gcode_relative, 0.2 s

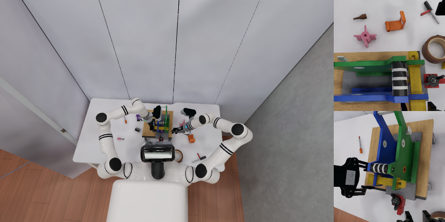R 309 -81 284, 8 51 -86, 16 -86 -49, 22. L 357 65 236, -1 -26 -96, -100 0 1, 37. Camera -178 -48 1465, 48 2 -88, 6 -100 0

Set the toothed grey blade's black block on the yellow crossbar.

T1 G91 G1 X-1.6 Y-11.4 Z-17.7 A3.7 B-6.0 C3.3 S21.5
T2 G91 G1 X-0.2 Y2.5 Z9.6 A0.1 B0.1 C0.0 S38.1
